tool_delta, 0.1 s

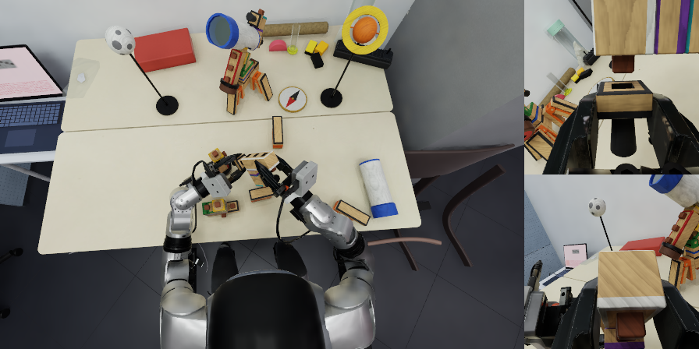R 4 474 164, -68 -10 72, 68 29 68, 31. L -54 554 187, 80 8 60, 46 57 -69, 31. Camera 703, 0 96 27, 100 0 0

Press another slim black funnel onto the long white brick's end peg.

R500498500501500501488 L503500502500501501488
